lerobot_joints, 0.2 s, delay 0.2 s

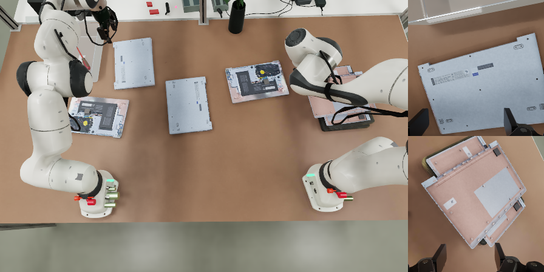R joints 32 -16 -5 -141 -31 105 72, 376 -472 271, -1 -56 -83, -49 -72 49, 62. L joints -11 47 10 -60 -9 96 -81, 723 469 202, -15 -6 -99, 98 -15 -14, 89. Camera -151 20 1221, 31 0 -95, -3 -100 -1
{"right_j1.pos": 31.9, "right_j2.pos": -15.5, "right_j3.pos": -4.8, "right_j4.pos": -140.9, "right_j5.pos": -30.7, "right_j6.pos": 104.6, "right_j7.pos": 71.5, "right_grip.pos": 71, "left_j1.pos": -10.8, "left_j2.pos": 47.1, "left_j3.pos": 9.5, "left_j4.pos": -60.1, "left_j5.pos": -9.3, "left_j6.pos": 96.3, "left_j7.pos": -80.8, "left_grip.pos": 100}

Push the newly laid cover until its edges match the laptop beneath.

{"right_j1.pos": 31.9, "right_j2.pos": -15.5, "right_j3.pos": -4.8, "right_j4.pos": -140.9, "right_j5.pos": -30.7, "right_j6.pos": 104.6, "right_j7.pos": 71.5, "right_grip.pos": 70, "left_j1.pos": -11.4, "left_j2.pos": 45.9, "left_j3.pos": 11.7, "left_j4.pos": -68.0, "left_j5.pos": -7.2, "left_j6.pos": 105.6, "left_j7.pos": -80.9, "left_grip.pos": 99}
